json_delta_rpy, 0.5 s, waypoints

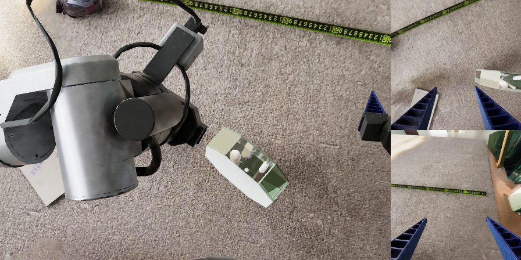R 440 -215 207, 81 13 -58, 17 -99 1, 103. L 353 110 195, 45 -15 -88, -33 -94 -1, 67. Camera 143 27 860, 26 7 -96, 24 -97 0

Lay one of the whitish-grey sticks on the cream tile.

{"left": {"position": {"x": -20.9, "y": -55.0, "z": -5.6}, "rotation": {"roll": 4.1, "pitch": 8.6, "yaw": -2.0}, "grip": 0.51}}
